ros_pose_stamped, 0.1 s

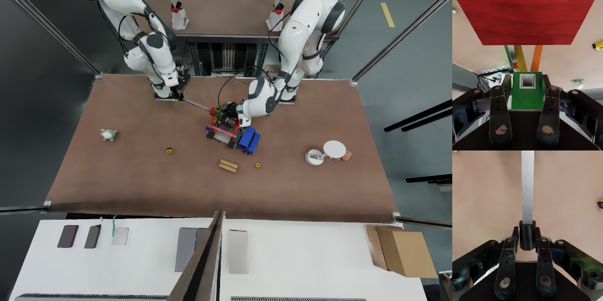R 263 -283 278, 3 1 -100, 91 -42 2, 24. L 386 -15 283, -29 -64 -71, 91 -42 0, 40. Camera 877 25 1053, -31 0 -95, -2 100 0
right_pose: {position: {x: 0.2633, y: -0.2834, z: 0.2783}, orientation: {x: 0.844, y: 0.537, z: 0.014, w: 0.004}}
right_gripper: {position: 0.0242}
left_pose: {position: {x: 0.3856, y: -0.0145, z: 0.2831}, orientation: {x: 0.779, y: 0.497, z: -0.321, w: 0.208}}
left_gripper: {position: 0.0399}

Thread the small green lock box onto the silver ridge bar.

right_pose: {position: {x: 0.2636, y: -0.2833, z: 0.2773}, orientation: {x: 0.844, y: 0.536, z: 0.012, w: 0.004}}
right_gripper: {position: 0.0000}
left_pose: {position: {x: 0.3859, y: -0.0143, z: 0.2831}, orientation: {x: 0.779, y: 0.497, z: -0.322, w: 0.208}}
left_gripper: {position: 0.0000}
